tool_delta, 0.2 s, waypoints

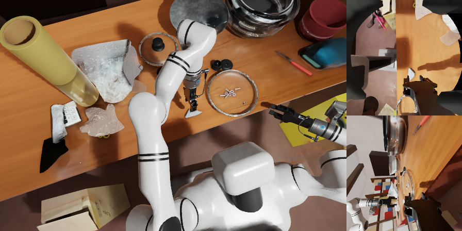R 411 755 260, -79 32 52, 27 95 -17, 45. L 66 715 271, 5 98 -16, -32 17 93, 46. Camera 801, 0 95 30, 100 0 0

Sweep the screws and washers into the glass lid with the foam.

R497497501501499500501 L500500500
